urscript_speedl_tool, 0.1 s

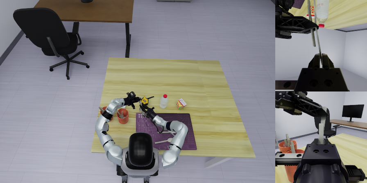R 39 970 554, -72 -5 69, 69 -1 72, 9. L 26 911 572, 84 35 42, -47 7 88, 3. Camera 1184, 1 82 57, 100 -1 0

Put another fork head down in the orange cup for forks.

speedl(in_tool([-0.001, 0.003, 0.003, 0.00, 0.00, 0.00]), a=5) # right
rq_move(255) # right
speedl(in_tool([0.007, 0.002, 0.003, 0.00, 0.00, 0.00]), a=5) # left
rq_move(255) # left
